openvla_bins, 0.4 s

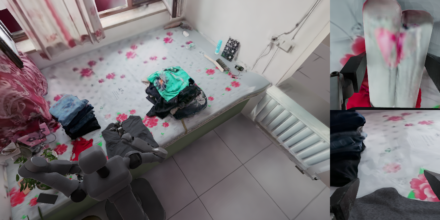R -534 134 1798, -60 -44 66, 77 -52 36, 88. L -747 622 1637, -5 55 84, -52 70 -49, 68. Camera 1701, 0 -58 -82

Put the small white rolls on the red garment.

128 128 128 128 128 128 255 126 102 116 126 128 131 152
